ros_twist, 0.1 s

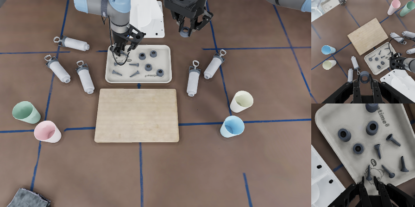R 218 -91 18, -8 -13 -99, 84 -54 0, 36. L 379 159 315, 0 1 -100, -58 -81 -1, 32. Camera 861 11 809, -41 6 -91, 6 100 4

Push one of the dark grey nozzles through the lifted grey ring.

right_twist: {linear: {x: 0.000, y: 0.000, z: 0.010}, angular: {x: 0.00, y: 0.00, z: -0.07}}
right_gripper: {position: 0.000}
left_twist: {linear: {x: -0.026, y: -0.134, z: 0.056}, angular: {x: 0.00, y: 0.00, z: 0.00}}
left_gripper: {position: 0.000}
